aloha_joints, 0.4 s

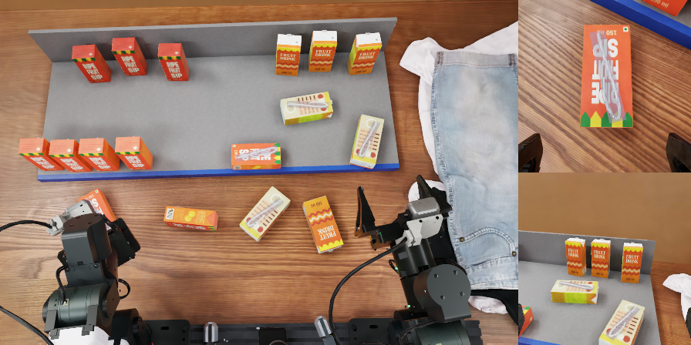R joints 9 -3 0 -4 -2 0, 237 -203 200, 98 19 -2, 19 -98 0, 93. L joints 6 34 17 -38 -15 -19, 183 311 81, 53 31 -79, 51 -86 0, 76. Camera 38 2 901, 31 1 -95, -1 -100 -2
[0.106, 0.592, 0.296, -0.659, -0.261, -0.337, 0.81, 0.160, -0.057, 0.003, -0.064, -0.036, 0.000, 0.99]

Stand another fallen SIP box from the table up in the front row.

[0.194, 0.782, 0.191, -0.367, -0.192, -0.242, 0.80, 0.160, -0.057, 0.003, -0.064, -0.036, 0.000, 0.99]
